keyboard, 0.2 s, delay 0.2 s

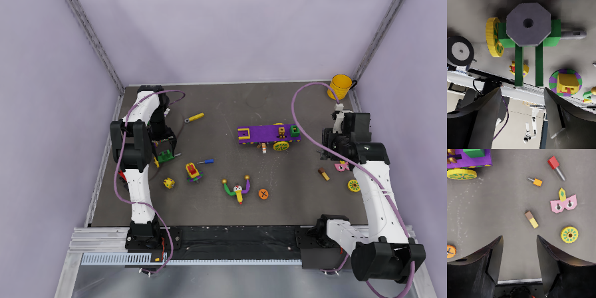R 332 769 412, 4 80 60, 100 -1 -5, 44. L -272 868 469, -4 92 -40, 91 20 36, 56. Camera 954, -4 87 49, 100 4 0

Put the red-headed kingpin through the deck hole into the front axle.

L> d1
